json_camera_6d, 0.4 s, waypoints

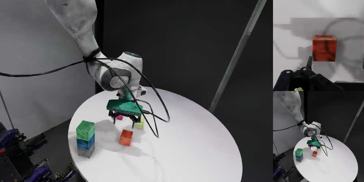R -61 167 671, -14 88 46, -98 -20 8, 88. Camera 573, 13 -88 -46
{"arm": {"position": [-0.061, 0.167, 0.671], "rotation": [-0.159, 0.439, -0.885, -0.977, -0.196, 0.079], "gripper": 0.088}}

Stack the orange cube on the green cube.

{"arm": {"position": [-0.044, 0.190, 0.687], "rotation": [-0.151, 0.437, -0.887, -0.979, -0.187, 0.075], "gripper": 0.088}}
